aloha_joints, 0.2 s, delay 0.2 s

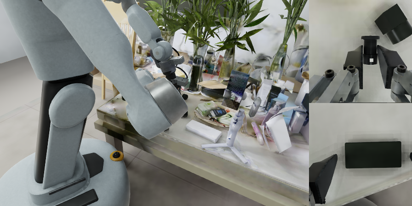R joints -36 53 -48 102 89 -21 60, 352 -81 16, 37 7 -93, 17 -99 0, 86. L joints -18 -74 101 -75 -92 21 -3, 510 -5 52, 21 -33 -92, -85 -52 0, 19. Camera -49 -720 631, 41 73 -54, 87 -49 0
[-0.322, -1.285, 1.758, -1.316, -1.600, 0.364, -0.057, 0.20, -0.633, 0.919, -0.842, 1.783, 1.560, -0.370, 1.039, 0.88]

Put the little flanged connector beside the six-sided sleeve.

[-0.268, -1.302, 1.751, -1.257, -1.565, 0.351, -0.042, 0.00, -0.633, 0.919, -0.842, 1.783, 1.560, -0.370, 1.039, 0.88]
